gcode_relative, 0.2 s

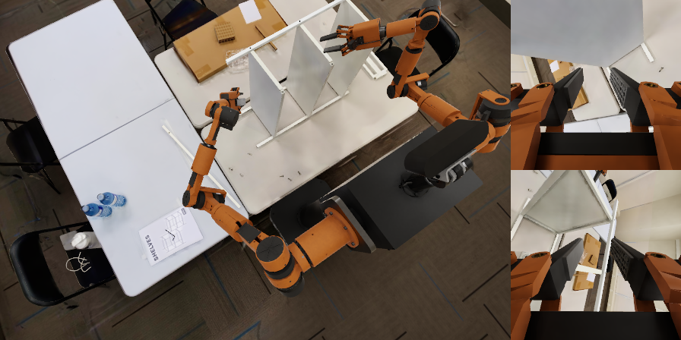R 551 -220 591, 62 58 -53, 52 20 83, 40. L 619 127 415, 34 -50 -79, -73 39 -56, 40. Camera 106 378 1400, 21 -13 -97, -54 -84 0

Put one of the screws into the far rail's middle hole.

T1 G91 G1 X-43.9 Y23.8 Z-12.8 A-2.5 B-2.8 C8.0 S41.6
T2 G91 G1 X-11.3 Y18.8 Z-46.9 A4.9 B2.1 C-2.4 S33.8
